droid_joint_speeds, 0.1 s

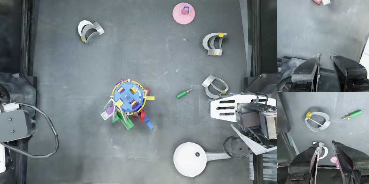R joints 9 -21 39 -12 78 -79, 17 -251 158, 23 -8 -97, -3 100 -9, 22. L joints -27 -38 33 11 79 -46, -64 262 252, 4 -32 -95, -95 -29 6, 14. Camera -4 6 721, 6 0 -100, 0 -100 0

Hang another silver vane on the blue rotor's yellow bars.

[0.08, 0.29, -0.05, -0.11, 0.07, -0.81, 0.63, 0.10, -0.41, 0.27, -0.37, -0.19, 0.57, 0.76]
